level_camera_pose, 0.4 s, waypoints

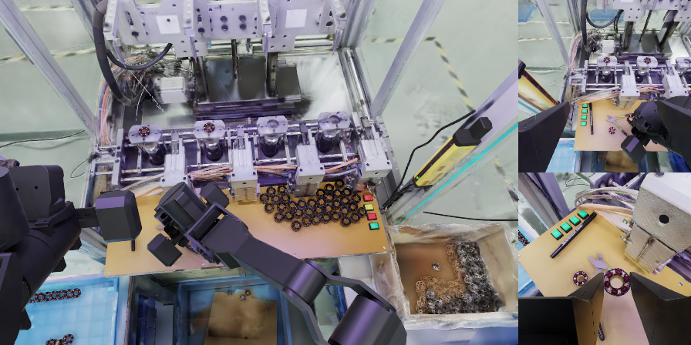R -171 717 248, -51 75 42, 64 0 77, 20. L -247 444 185, -7 66 75, 99 -1 10, 86. Camera 832, 1 89 45, 100 -1 0
R457679312449575542564500577020 L438611296493566575599499510086

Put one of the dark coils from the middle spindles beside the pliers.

R456688313449575542564500577013 L438611296493566575600499510086
